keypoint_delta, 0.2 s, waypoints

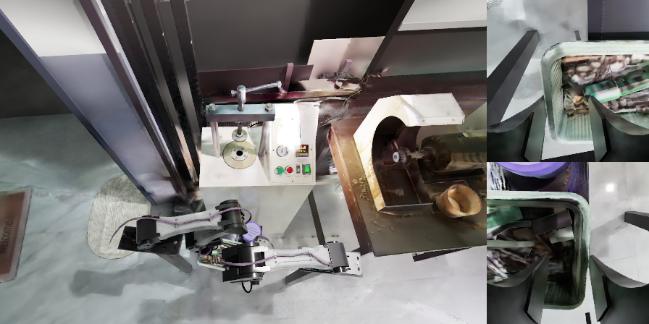R 74 1262 175, 6 84 55, 98 5 -19, 46. L -155 1268 232, 8 97 25, 97 -3 -23, 46. Camera 936, 2 88 48, 100 -2 0

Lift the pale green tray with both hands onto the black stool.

R516447499513507495513501491 L496463509488510468479505469
